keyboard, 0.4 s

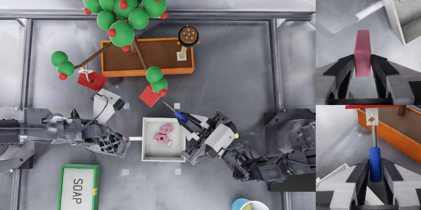R 80 710 64, -70 35 62, 66 0 75, 13. L -110 772 0, 29 95 -11, 87 -31 -39, 18. Camera 883, 2 99 14, 100 -2 0

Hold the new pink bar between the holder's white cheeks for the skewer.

R> x12 L> d4 r13 w8 i5 l22 x13
